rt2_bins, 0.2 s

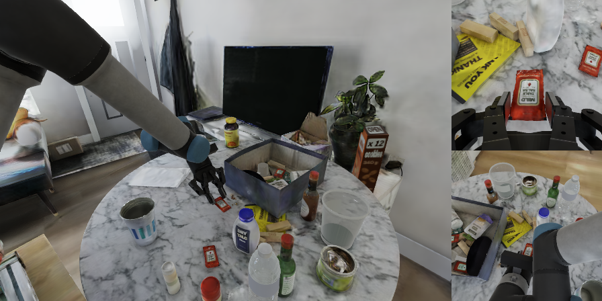R 563 -6 79, -14 -69 -71, -98 17 2, 37. Camera 150 -422 551, 67 59 -46, 64 -77 -5

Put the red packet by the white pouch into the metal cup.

0 92 144 158 167 122 125 145
